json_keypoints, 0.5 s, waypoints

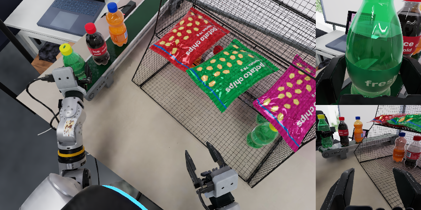R 261 -34 180, 55 83 0, 83 -55 -1, 52. L 279 403 161, 74 67 -6, 68 -74 2, 61. Camera 103 -24 684, 36 25 -90, 57 -82 0
{"right": {"points": [194.5, -133.7, 179.5, 230.9, -13.8, 179.9, 291.2, -54.0, 179.4]}, "left": {"points": [190.5, 321.9, 167.8, 306.3, 373.0, 161.9, 251.3, 432.8, 160.3]}}

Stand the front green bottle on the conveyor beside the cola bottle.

{"right": {"points": [193.8, -133.3, 179.9, 231.1, -13.6, 180.2, 291.5, -54.7, 179.6]}, "left": {"points": [189.1, 323.9, 163.4, 291.1, 389.8, 157.2, 264.1, 419.4, 157.0]}}
